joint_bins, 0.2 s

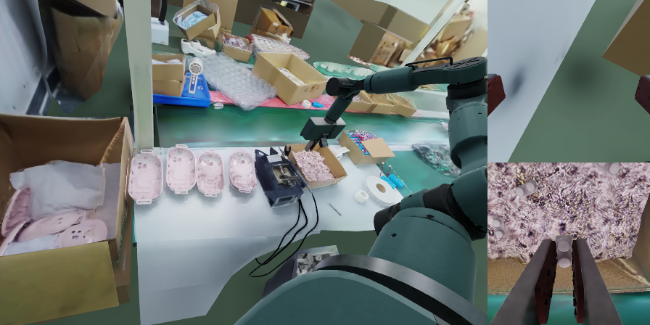R joints 33 12 124 65 116 -49 1, 452 -815 88, 1 0 -100, 42 91 0, 9. L joints -84 -90 106 -104 20 45 -21, 512 396 -186, 55 -1 -84, -2 -100 0, 86. Base. Head -47 55. Camera 290 -38 641, 32 -62 -72, -68 -68 28

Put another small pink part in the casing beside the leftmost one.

138 126 127 130 122 121 131 0 128 128 128 128 128 128 128 255 128 128 128 128 128
